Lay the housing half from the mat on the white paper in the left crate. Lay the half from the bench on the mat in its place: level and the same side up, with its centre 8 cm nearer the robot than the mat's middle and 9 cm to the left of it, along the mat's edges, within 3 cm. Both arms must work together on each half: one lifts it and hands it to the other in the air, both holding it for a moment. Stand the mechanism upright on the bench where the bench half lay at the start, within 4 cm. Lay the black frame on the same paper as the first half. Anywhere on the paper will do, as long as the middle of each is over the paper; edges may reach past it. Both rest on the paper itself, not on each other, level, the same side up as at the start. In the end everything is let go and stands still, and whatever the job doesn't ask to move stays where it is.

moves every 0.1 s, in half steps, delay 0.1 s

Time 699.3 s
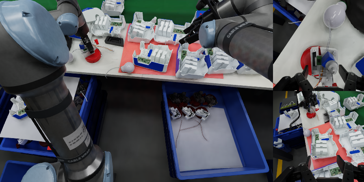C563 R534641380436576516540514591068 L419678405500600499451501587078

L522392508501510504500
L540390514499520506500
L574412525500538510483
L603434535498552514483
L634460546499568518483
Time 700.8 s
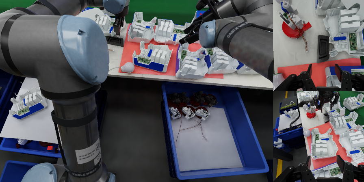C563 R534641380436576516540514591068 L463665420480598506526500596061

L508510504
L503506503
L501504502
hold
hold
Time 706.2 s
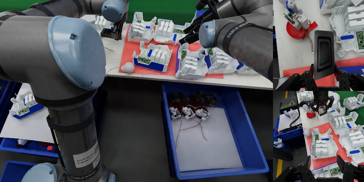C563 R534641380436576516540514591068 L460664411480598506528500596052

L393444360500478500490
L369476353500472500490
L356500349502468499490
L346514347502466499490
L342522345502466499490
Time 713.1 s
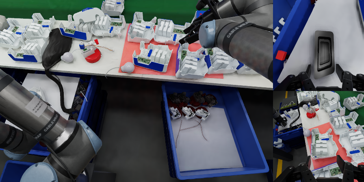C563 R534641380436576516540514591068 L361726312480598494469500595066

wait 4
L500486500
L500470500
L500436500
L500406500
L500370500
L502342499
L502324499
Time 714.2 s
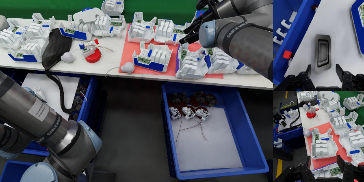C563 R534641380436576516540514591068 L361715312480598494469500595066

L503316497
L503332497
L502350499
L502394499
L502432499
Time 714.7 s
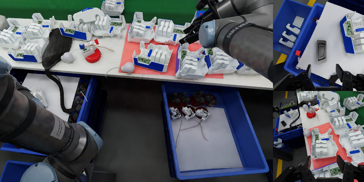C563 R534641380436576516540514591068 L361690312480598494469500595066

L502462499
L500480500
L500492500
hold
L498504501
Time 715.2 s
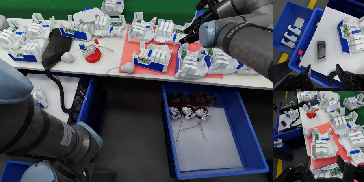C563 R534641380436576516540514591068 L361683311480598494469500595066

L500506500
L500506500
L500506500
L500506500
L502504499
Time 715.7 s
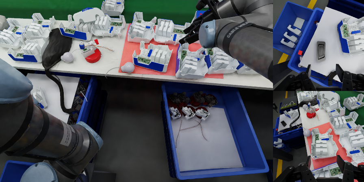C563 R534641380436576516540514591068 L361683312480598494469500595066

hold
hold
hold
hold
hold
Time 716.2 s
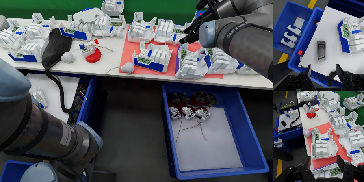C563 R534641380436576516540514591068 L361684311480598494469500595066

hold
hold
hold
hold
hold
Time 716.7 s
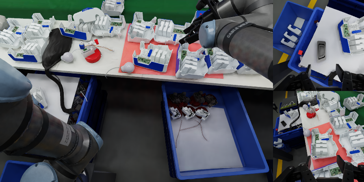C563 R534641380436576516540514591068 L361684311480598494469500595066

hold
hold
hold
hold
hold
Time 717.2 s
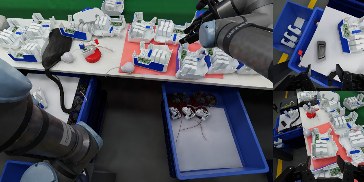C563 R534641380436576516540514591068 L361684311480598494469500595066

done
